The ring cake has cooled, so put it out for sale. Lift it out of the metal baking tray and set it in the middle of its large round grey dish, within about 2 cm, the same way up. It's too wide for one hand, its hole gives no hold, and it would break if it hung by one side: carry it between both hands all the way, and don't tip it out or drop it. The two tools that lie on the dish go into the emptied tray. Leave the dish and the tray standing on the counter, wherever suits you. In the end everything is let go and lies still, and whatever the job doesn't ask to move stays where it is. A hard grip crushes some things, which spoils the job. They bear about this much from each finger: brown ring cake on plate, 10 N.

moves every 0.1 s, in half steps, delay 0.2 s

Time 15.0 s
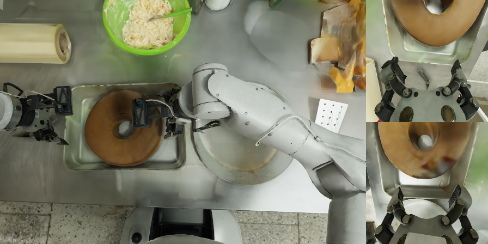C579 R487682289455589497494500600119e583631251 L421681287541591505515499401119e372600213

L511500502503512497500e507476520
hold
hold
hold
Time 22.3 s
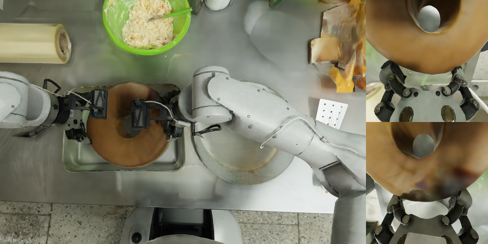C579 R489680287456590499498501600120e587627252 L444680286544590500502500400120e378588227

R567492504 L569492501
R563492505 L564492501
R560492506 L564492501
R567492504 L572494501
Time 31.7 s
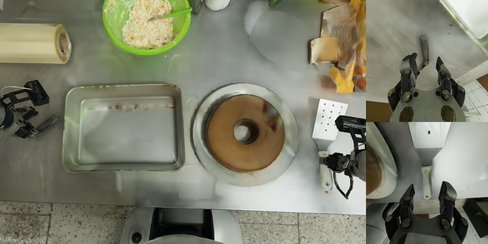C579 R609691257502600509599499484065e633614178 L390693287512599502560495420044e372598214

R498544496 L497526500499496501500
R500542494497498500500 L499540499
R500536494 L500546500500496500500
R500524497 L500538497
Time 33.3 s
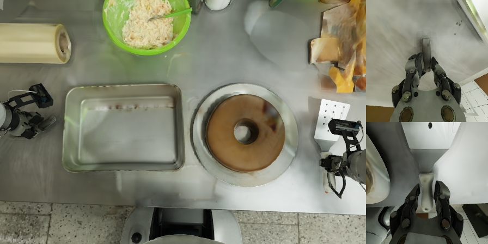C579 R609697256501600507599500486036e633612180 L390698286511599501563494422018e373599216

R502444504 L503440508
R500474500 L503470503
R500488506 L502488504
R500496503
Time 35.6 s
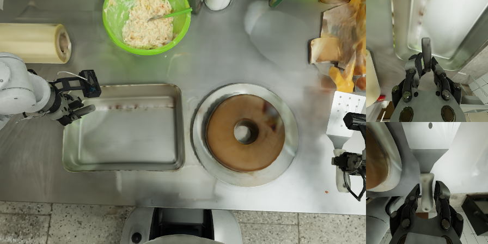C579 R609682257501600508599500486036e633611177 L429680293512599499535495407018e380597231

L594530512500520500490
L557550509500514500490
L533564505500508500490
L507572498
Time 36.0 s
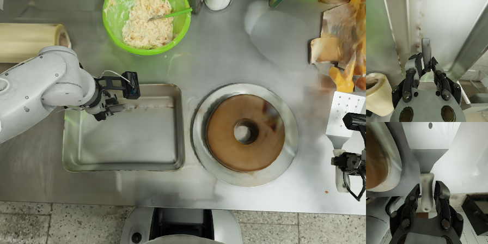C579 R609682257501600508599500486036e633611177 L450684296511599497519495402018e389600244

L504568496
R486492501500496500490 L498552496
R470486503500490500490 L498540496
R437476507500476500490e506478535 L499524499
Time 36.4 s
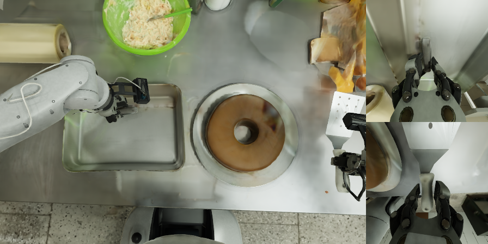C579 R609682257501600508599500486036e633610178 L453697296511599497516495401018e393605247

R413466513500468500490e508474553 L500516497
R387476514499458499490 L501508501500498500523
R376484514499452499490 L500506500500498500523
R366492516500446500490 L500488500500500500518
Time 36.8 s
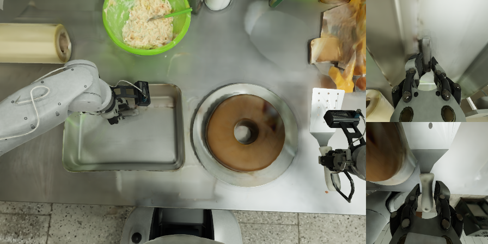C579 R595677259500600509600500503036e634607186 L453701296511599497517495402020e394607247

R366498519500446500490 L501474499
R366502516500446500490 L497440500
R366502516501446499490 L493418502501498499500e478478483
R366502516501446499490 L470412503504492496500e463476464
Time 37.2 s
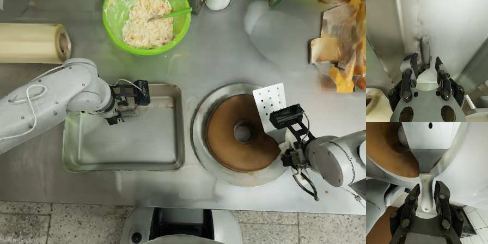C579 R569675262496600508593500538036e631602208 L453697296511599496517494402040e393606246

R365502518500446500490 L450418498504486493500
R365502518500446500490 L415438493504476490500
R365502518500448500490 L395454491504472487500
R363502517500448500490 L379466487504468487500
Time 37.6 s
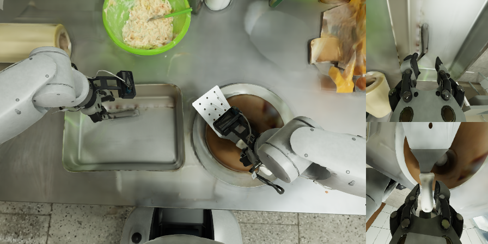C579 R542676266494600506572500569036e618599233 L445680295515599499524495403040e385600238

R363502517500448500490 L381466489505466486500
R363502517501448499490 L379468487505466486500
R365502515501448499490e368484556 L378468486504466487500
R366504516500450500490e368484542 L388472487505468488500
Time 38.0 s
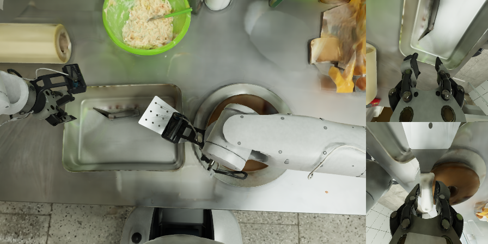C579 R515676270492600504541500591036e596598251 L421673292525597506544494410040e374598219

R369504519501452499490 L398474491505472488500
R376520514501462499490 L429482495502480491500
R381538509501472499490 L453488498501486496500
R408562500500484500490 L482494499
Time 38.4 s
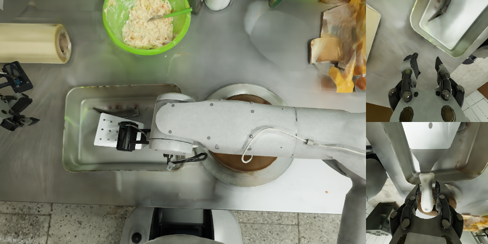C579 R489677273491600501507500600036e571598259 L400667290531594514561492421040e370597205

R433576496500492500490 L492498500
R469578496
R487572496
R499554499
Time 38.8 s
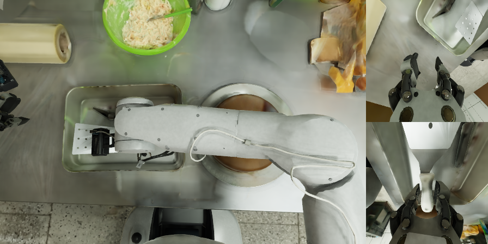C579 R472689274491600501496499600036e553604260 L396666290532594516564491424040e370596203

R501540499
R500524500
R501514499
R500506500500500500524
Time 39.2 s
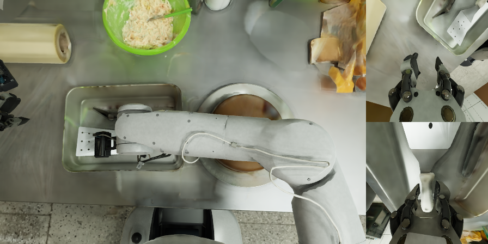C579 R471699274491600500496499600036e549610259 L396666290532594516564491424040e370596203

R501504501500500500524
R503502503500500500520
R503502503500500500505
hold
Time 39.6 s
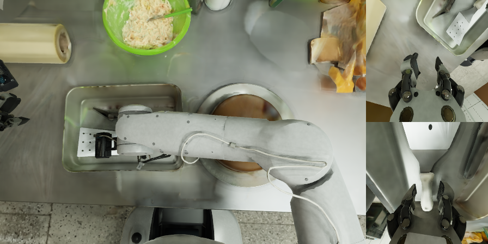C579 R471700273491600500496500600056e549611259 L396666290532594516564491424040e370596203

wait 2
R501484501
R501466501
R499426501
R499398501
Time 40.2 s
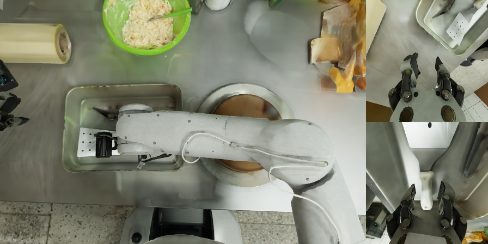C579 R471698273491600500496500600059e550609259 L396666290532594516564491424040e370596203

R496384504
R497386503
R497414503
R497440503
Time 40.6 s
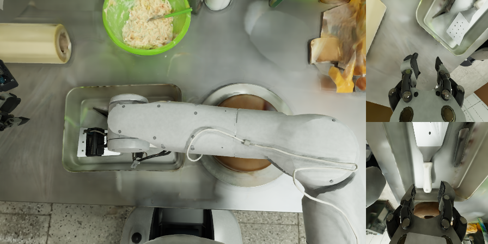C579 R471679273491600499496501600059e552601260 L396666290532594516564491424040e370596203

R500472500e497464494
R500490500e496472496
R503498503
hold
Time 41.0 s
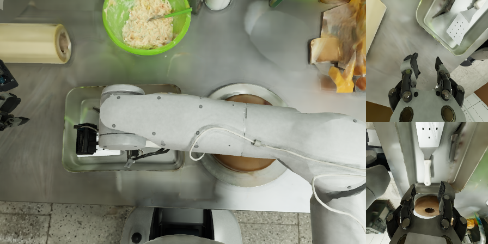C579 R471669274490600500497500600059e553594259 L396666290532594516564491424040e370596203

R498498496
hold
hold
hold
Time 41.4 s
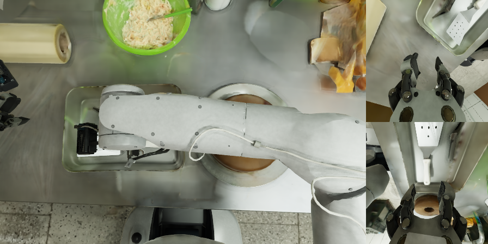C579 R471669274491600500496500600059e553592259 L396666290532594516564491424040e370596203

hold
hold
hold
hold
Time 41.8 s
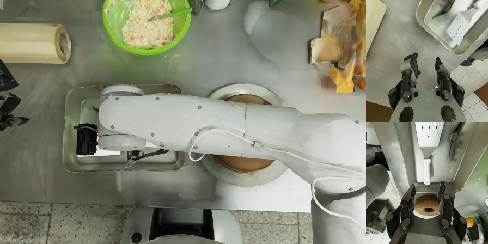C579 R471669274491600500496500600059e553592259 L396666290532594516564491424040e370596203

hold
hold
hold
hold
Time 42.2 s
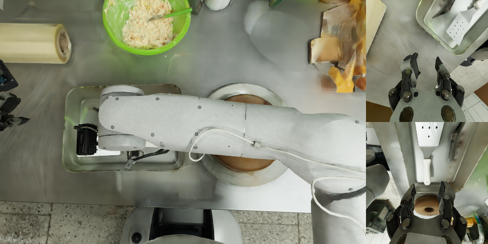C579 R471669274491600500496500600059e553592259 L396666290532594516564491424040e370596203

done
